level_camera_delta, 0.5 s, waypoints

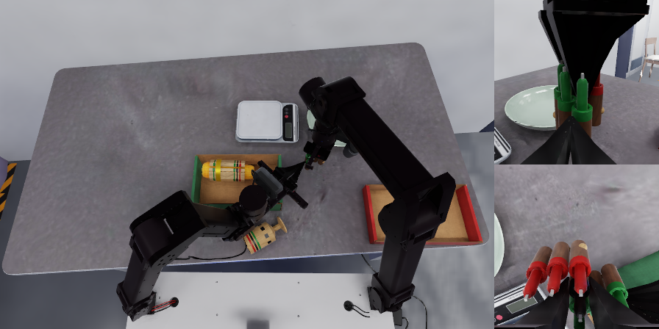R 145 730 356, 0 100 0, -49 -1 -87, 15. L 105 748 327, 73 -1 68, 68 0 -73, 0. Camera 878, -5 91 41, 100 5 0

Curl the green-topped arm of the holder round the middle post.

R501499501501494500485 L487502486500501500500
